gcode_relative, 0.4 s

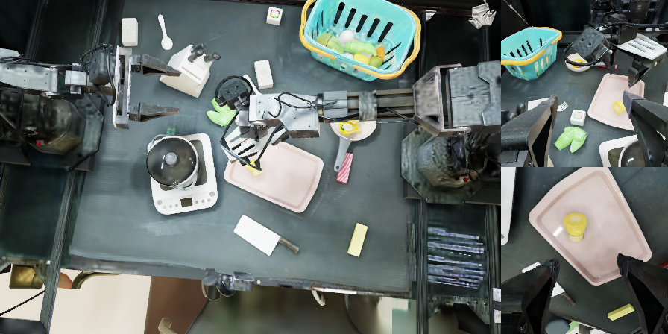R -32 -24 127, -2 -3 -100, 59 -81 1, 60. L 43 154 237, 9 -97 -21, -100 -9 -1, 71. Camera -247 -15 953, 21 1 -98, 9 -100 1

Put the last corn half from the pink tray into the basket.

T1 G91 G1 X-4.7 Y3.5 Z-28.2 A-0.2 B-0.1 C-1.9 S60.5
